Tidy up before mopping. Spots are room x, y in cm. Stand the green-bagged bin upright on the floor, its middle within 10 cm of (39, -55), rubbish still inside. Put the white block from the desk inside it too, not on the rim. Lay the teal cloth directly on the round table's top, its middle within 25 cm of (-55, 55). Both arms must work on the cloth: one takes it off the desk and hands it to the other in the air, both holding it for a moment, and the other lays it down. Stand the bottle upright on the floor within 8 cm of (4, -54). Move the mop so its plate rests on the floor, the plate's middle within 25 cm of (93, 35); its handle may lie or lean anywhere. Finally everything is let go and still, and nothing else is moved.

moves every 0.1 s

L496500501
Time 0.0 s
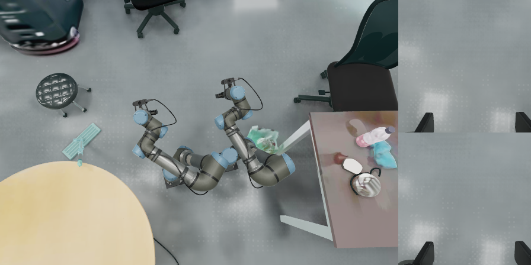C571 R545840433489588547597499524087 L416839396488587547596499527088

L485499502498499501500
L469499505496498501500
L451499507493497502500
L435501509491497503500
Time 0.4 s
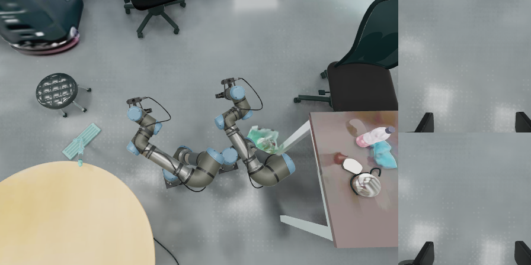C571 R545840433489588547597499524087 L403839398486590542596502529088

L419505510489496503500
L406511510487496503500
L395518510486495503500
L387526508485495504500
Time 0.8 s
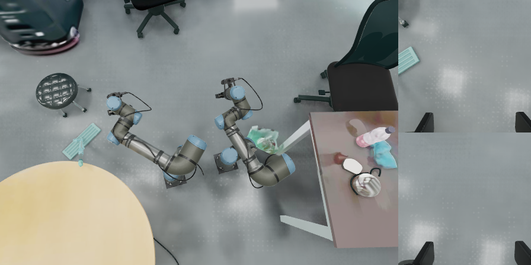C571 R545840433489588547597499524087 L369843400480595525594510533088

L381535506484495504500
L378545502483496503500
L378555499482496503500
L381564494483496503500
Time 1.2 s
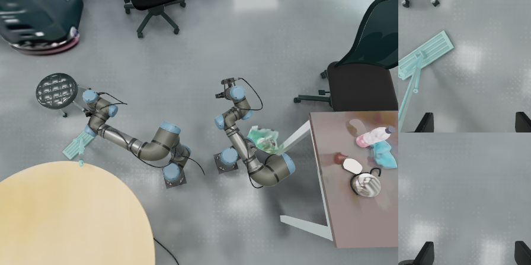C571 R545840433489588547597499524087 L325860399476597503591521535088

L387572491483496502500
L396577486484496501500
L407579484484497501500
L418579481485497501500
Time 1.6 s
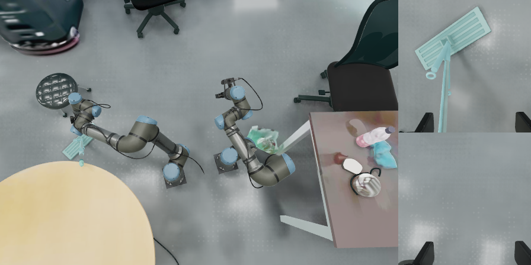C571 R545840433489588547597499524087 L288888393475595482589530534088

L430574481487498501500
L443567481489498501500
L457556483491499500500
L469543487493499500500
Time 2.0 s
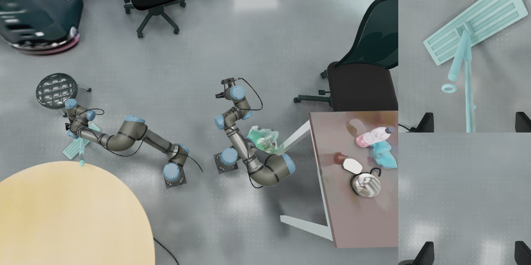C571 R545840433489588547597499524087 L268911386475592469588534531088

L481527491495499500500
L492513496
L498503499
hold
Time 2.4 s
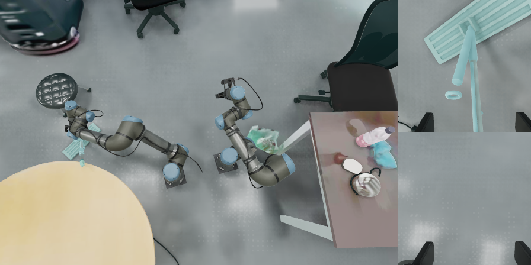C571 R545840433489588547597499524087 L265916385476591466588535531088

hold
hold
L501504495497499499472
L501508490495498498472
L502510486492497497473
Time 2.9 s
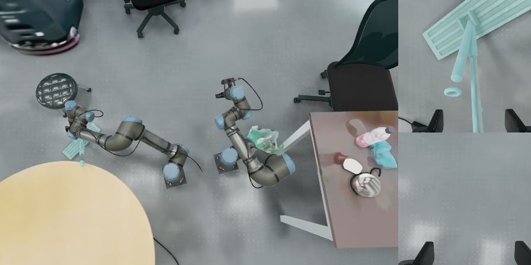C571 R545840433489588547597499524087 L265917382478590462588535531064

L502510486492497497491
L502509486492497498500
L502510487493497498500
L502510487493497498500
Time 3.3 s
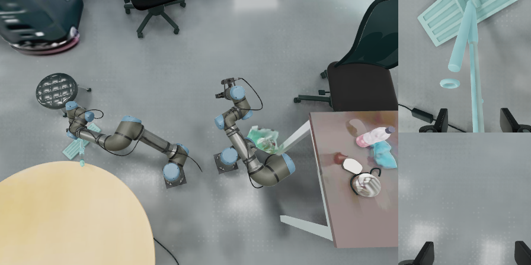C571 R545840433489588547597499524087 L266920378482587453588535531060

L503510487492496497500
L503510487492496497500
L502509488492497497500
L501510488493498498500
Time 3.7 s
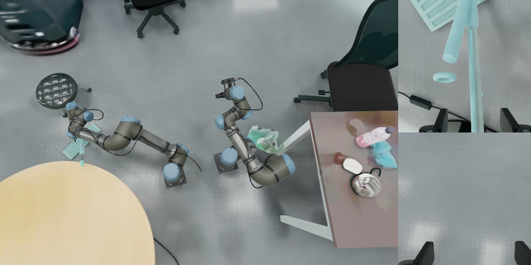C571 R545840433489588547597499524087 L267924372488582444588535531060

L500511488494498498500
L499513489495498498500
L498513488495498498500
L498512488495498498500
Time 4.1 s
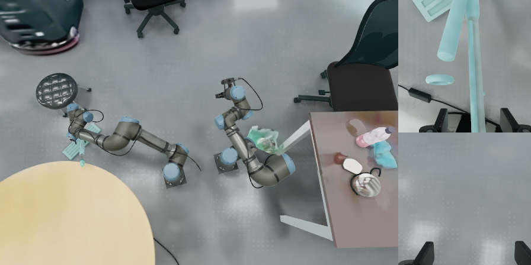C571 R545840433489588547597499524087 L267928368491578438588535531060

L499512488495498499500
L499512488495498499500
L499511489496498499500
L500507493497498498460
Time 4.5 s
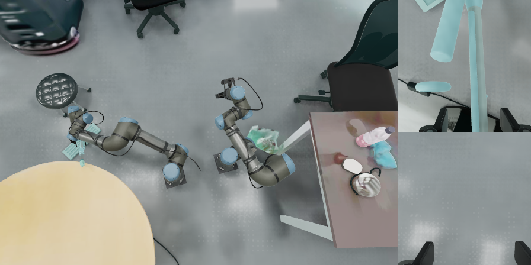C571 R545840433489588547597499524087 L267932365494574433588535531060

L499502498499499499460
L500501500500500500460
L500501500500500500460
L500501499500500500475
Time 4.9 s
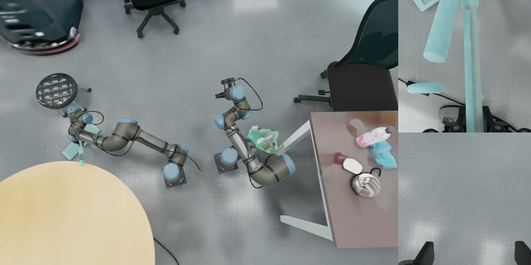C571 R545840433489588547597499524087 L267932364494574433588535532020

L500499500500500500480
L500500500500500500480
L500499499500500500480
hold
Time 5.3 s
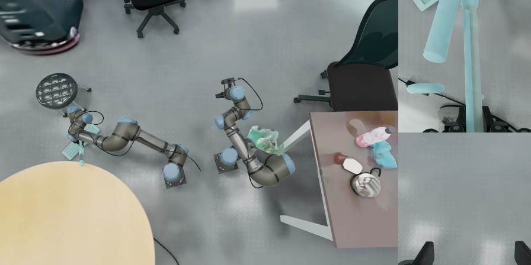C571 R545840433489588547597499524087 L267932364495574433588535532020

hold
hold
hold
L498494502
L496489503
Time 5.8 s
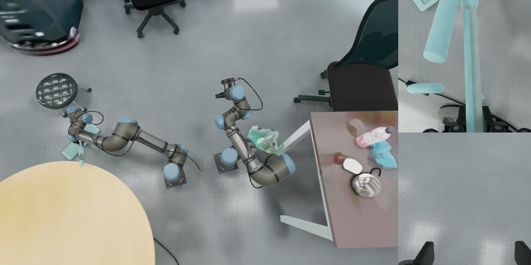C571 R545840433489588547597499524087 L267931364495574433588535532020

L495484505
L495486506
L495487506
L495488506
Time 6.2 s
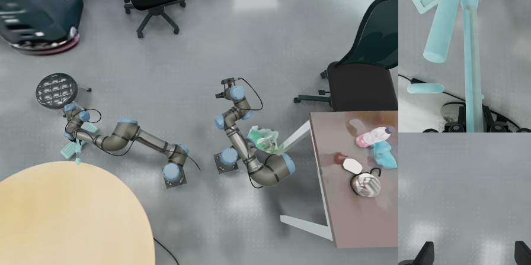C571 R545840433489588547597499524087 L265925366495574433588535532020

L495488506
L495488506
L497493505
L499498503
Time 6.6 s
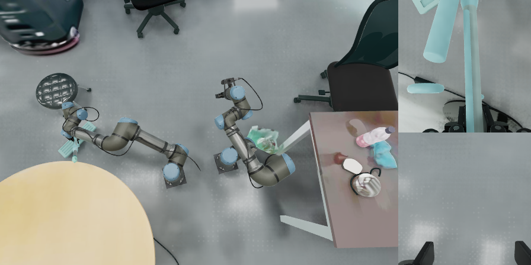C571 R545840433489588547597499524087 L263921367495574433588535532020

L501502502
L500502501
L501502501
L501502501
L500502501
hold
L501500503500501499490
L507495510501505498490
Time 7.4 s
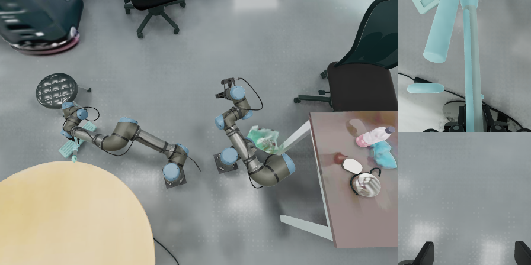C571 R545840433489588547597499524087 L263921368495574433589534531020

L514489521502510496490
L522482532503515494490
L530476540504520492490
L538474546504524490490
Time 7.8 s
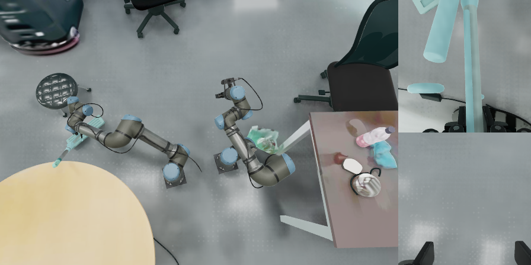C571 R545840433489588547597499524087 L270917378489577437595527517020

L546471549504528489490
L552470551504530489490
L558470550504532490490
L563471548503533490490
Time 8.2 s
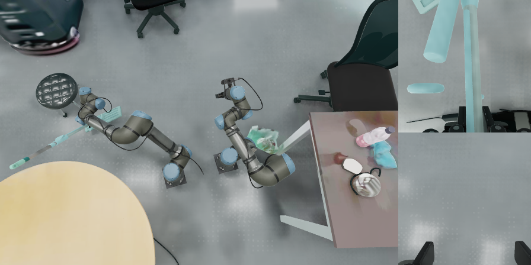C571 R545840433489588547597499524087 L290906399477583449597512477020

L566473543502534491490
L566475538501534491490
L564478533501533493490
L560480527501530494490
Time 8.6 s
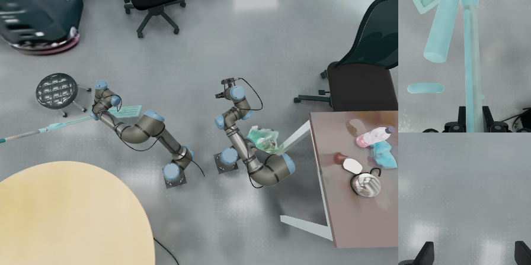C571 R545840433489588547597499524087 L311899413469586461582504443020

L555484521501527495490
L545487515500522496490
L535491511500517498490
L521494506500510499490
